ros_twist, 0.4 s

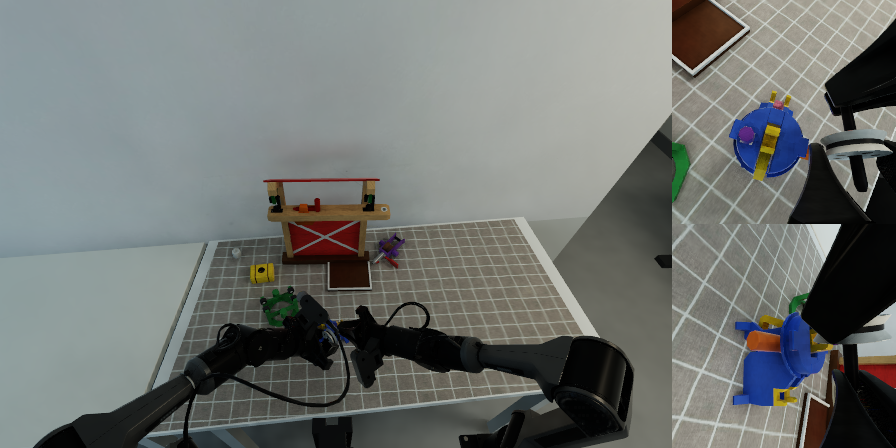R 243 7 142, 50 73 -46, 45 23 86, 7. L 216 48 144, 29 -57 -77, -78 -60 15, 40. Camera -101 43 889, 67 -4 -75, -6 -100 0

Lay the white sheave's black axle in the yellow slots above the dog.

right_twist: {linear: {x: -0.001, y: 0.001, z: 0.004}, angular: {x: 0.02, y: 0.00, z: -0.01}}
right_gripper: {position: 0.000}
left_twist: {linear: {x: 0.001, y: -0.004, z: -0.001}, angular: {x: 0.00, y: 0.00, z: 0.00}}
left_gripper: {position: 0.000}
